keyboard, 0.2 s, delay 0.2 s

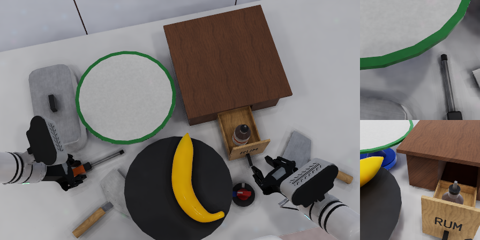R 179 941 222, -42 69 59, 81 0 58, 32. L -233 1007 227, 39 90 18, 42 0 -91, 29. Camera 1024, 0 94 33, 100 0 0

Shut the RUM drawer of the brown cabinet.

R> a5 f3 w21
